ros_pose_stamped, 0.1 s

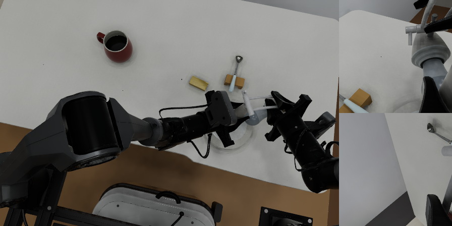R 315 -233 186, 80 37 -48, -58 24 -78, 20. L 270 -164 164, 47 -82 -34, -87 -50 -1, 30. Camera 69 -13 852, 23 5 -97, 20 -98 0
right_pose: {position: {x: 0.3151, y: -0.2334, z: 0.1859}, orientation: {x: -0.596, y: 0.620, z: -0.166, w: 0.482}}
right_gripper: {position: 0.0199}
left_pose: {position: {x: 0.2704, y: -0.1637, z: 0.1639}, orientation: {x: 0.707, y: -0.413, z: 0.498, w: 0.286}}
left_gripper: {position: 0.0303}

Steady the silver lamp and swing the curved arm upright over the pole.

right_pose: {position: {x: 0.3212, y: -0.2440, z: 0.2169}, orientation: {x: -0.637, y: 0.544, z: -0.269, w: 0.475}}
right_gripper: {position: 0.0086}
left_pose: {position: {x: 0.2696, y: -0.1627, z: 0.1621}, orientation: {x: 0.710, y: -0.414, z: 0.494, w: 0.285}}
left_gripper: {position: 0.0197}
